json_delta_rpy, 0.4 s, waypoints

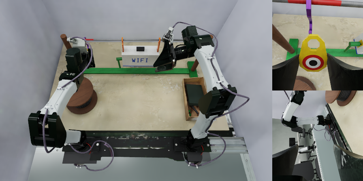R 288 -85 345, -10 96 -24, 32 -20 -93, 80. L 424 278 235, 94 0 -35, 0 -100 1, 60. Camera -171 11 957, 48 -1 -88, 0 -100 1

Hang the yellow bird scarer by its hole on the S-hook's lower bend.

{"left": {"position": {"x": 20.4, "y": 7.3, "z": -5.7}, "rotation": {"roll": 0.7, "pitch": -0.8, "yaw": 1.0}, "grip": 0.22}}
